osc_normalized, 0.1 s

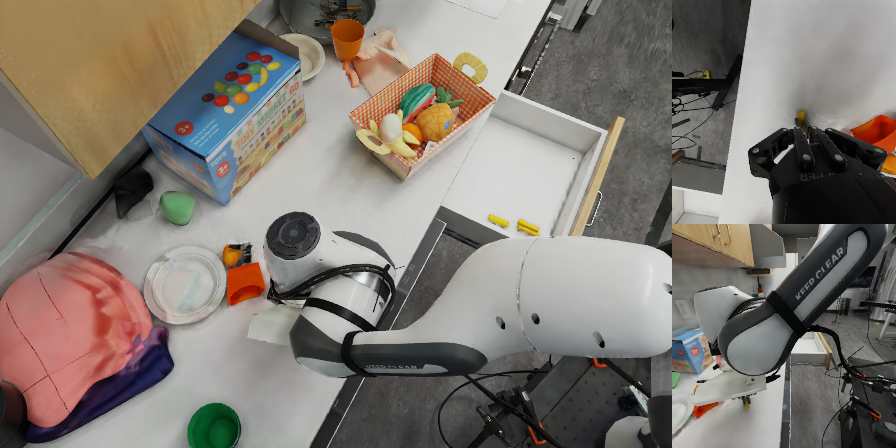R 581 311 13, 0 0 -100, 80 61 0, 11. Camera 348 439 906, 34 -29 -89, -65 -76 0

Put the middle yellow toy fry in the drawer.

[-0.008, -0.068, 0.103, 0.000, 0.001, 0.064, 1.00]
